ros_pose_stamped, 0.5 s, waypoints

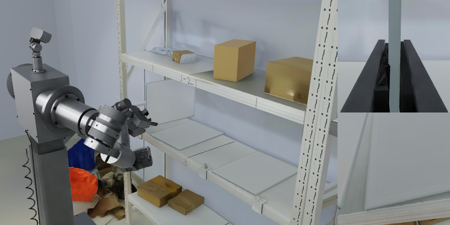R 624 2 163, 90 16 -41, 1 -94 -35, 93. L 687 128 104, 98 0 18, 0 -100 0, 4. Base. Camera -505 -1735 961, 55 76 -34, 81 -59 0
right_pose: {position: {x: 0.6236, y: 0.0022, z: 0.1629}, orientation: {x: -0.834, y: 0.091, z: -0.522, w: 0.153}}
right_gripper: {position: 0.0928}
left_pose: {position: {x: 0.6869, y: 0.1276, z: 0.1037}, orientation: {x: -0.640, y: 0.000, z: -0.768, w: 0.000}}
left_gripper: {position: 0.0044}
base: {forward: 0.0000, left: 0.0000, turn_left: 0.000}

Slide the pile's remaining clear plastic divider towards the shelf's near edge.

right_pose: {position: {x: 0.6255, y: -0.0015, z: 0.1495}, orientation: {x: -0.827, y: 0.111, z: -0.517, w: 0.190}}
right_gripper: {position: 0.0933}
left_pose: {position: {x: 0.6921, y: 0.1573, z: 0.1024}, orientation: {x: -0.641, y: 0.000, z: -0.768, w: 0.001}}
left_gripper: {position: 0.0000}
base: {forward: -0.0001, left: 0.0000, turn_left: 0.000}
